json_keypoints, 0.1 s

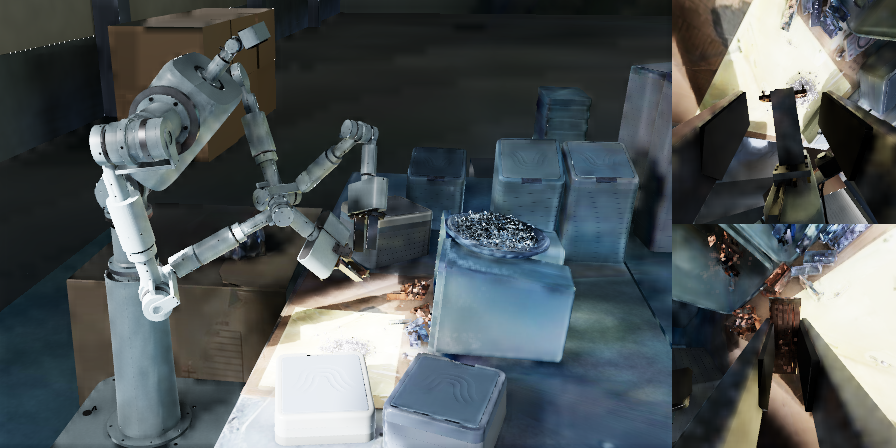R 447 -35 144, 63 29 -72, -32 -75 -59, 16. L 460 10 207, -1 -49 -87, 56 -73 40, 56. Camera 570 -1774 921, -10 93 -34, 99 10 0
{"right": {"points": [371.2, -69.8, 230.1, 453.1, -21.3, 154.8, 441.7, -48.1, 133.7]}, "left": {"points": [461.0, 68.4, 311.7, 481.3, -17.7, 222.2, 439.1, 37.7, 191.7]}}

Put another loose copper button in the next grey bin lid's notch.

{"right": {"points": [374.0, -127.8, 237.5, 441.2, -84.9, 147.2, 435.6, -102.4, 137.2]}, "left": {"points": [437.7, 68.5, 326.0, 456.7, -16.4, 237.2, 433.0, 35.4, 206.3]}}
